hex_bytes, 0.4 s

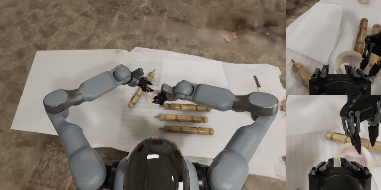R -5 1135 458, -55 82 16, 29 0 96, 19. L -6 1110 540, 55 82 13, 24 0 -97, 46. Camera 1277, -6 91 40, 100 6 0

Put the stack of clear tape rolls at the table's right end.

5E98126A37AB81386BFEC8EA7F84D38008008008C3
